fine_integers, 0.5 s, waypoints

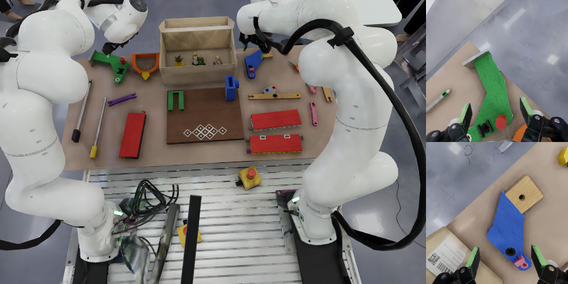R 665 -256 60, 0 0 -100, -58 -81 0, 83. L 699 373 90, 22 54 -81, 78 -60 -18, 78. Camera -193 -21 939, 43 -2 -90, -7 -100 -1
66481,-25577,6036,-29879,9598,-21,8280,69943,37328,9026,-24079,-11094,-6255,7777

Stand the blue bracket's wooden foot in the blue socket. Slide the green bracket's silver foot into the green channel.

66435,-25658,5920,-29892,9619,-45,8280,72171,42224,5178,-19362,-15055,-9036,7782
